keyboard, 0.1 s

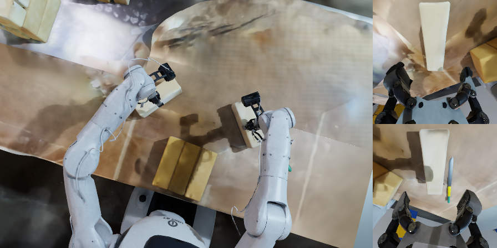R 293 1142 84, -3 100 8, 94 0 35, 120. L -149 1142 211, 6 100 4, 57 0 -82, 120. Camera 1331, 0 100 7, 100 0 0

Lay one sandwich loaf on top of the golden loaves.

R> d1
